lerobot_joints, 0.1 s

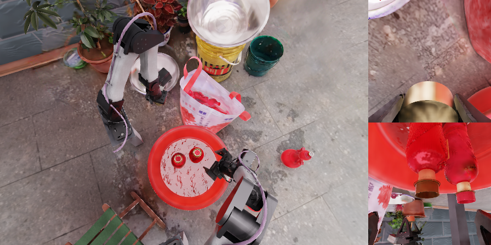R joints 29 147 79 -19 -39 95, 298 -26 283, -27 57 -78, -91 -42 1, 89. L joints 19 132 30 18 -3 -28, 212 391 251, 8 8 -99, 73 -68 0, 47. Camera 137 -59 1167, 14 28 -95, 89 -46 0
{"right_j1.pos": 28.8, "right_j2.pos": 147.1, "right_j3.pos": 78.7, "right_j4.pos": -18.9, "right_j5.pos": -39.1, "right_j6.pos": 95.4, "right_grip.pos": 100, "left_j1.pos": 18.7, "left_j2.pos": 132.4, "left_j3.pos": 29.7, "left_j4.pos": 18.5, "left_j5.pos": -3.2, "left_j6.pos": -28.2, "left_grip.pos": 52}

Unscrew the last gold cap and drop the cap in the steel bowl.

{"right_j1.pos": 28.6, "right_j2.pos": 146.7, "right_j3.pos": 78.7, "right_j4.pos": -18.7, "right_j5.pos": -39.4, "right_j6.pos": 95.8, "right_grip.pos": 100, "left_j1.pos": 25.9, "left_j2.pos": 137.2, "left_j3.pos": 36.5, "left_j4.pos": 17.6, "left_j5.pos": -1.8, "left_j6.pos": -20.2, "left_grip.pos": 2}
